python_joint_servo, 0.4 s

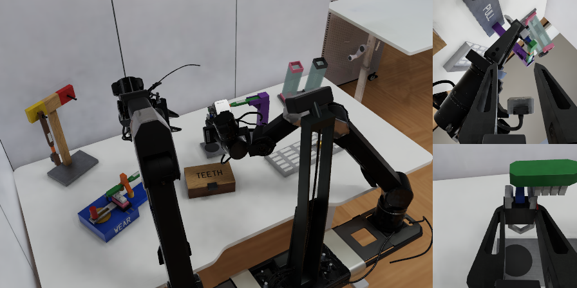R joints 54 132 -86 -27 -58 16, 432 21 122, 98 -11 -19, -11 -99 0, 27. L joints -8 112 -104 45 -44 -81, 401 151 187, 30 -75 -59, 73 -23 65, 35. Camera -504 504 922, 68 -36 -65, -48 -88 -1
right.servo_j([0.943, 2.304, -1.508, -0.479, -1.021, 0.278])
right.gripper.move(0.027)
left.servo_j([-0.143, 1.947, -1.807, 0.780, -0.771, -1.419])
left.gripper.move(0.035)

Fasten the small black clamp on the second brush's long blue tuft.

right.servo_j([0.944, 2.302, -1.518, -0.472, -1.018, 0.281])
right.gripper.move(0.015)
left.gripper.move(0.037)
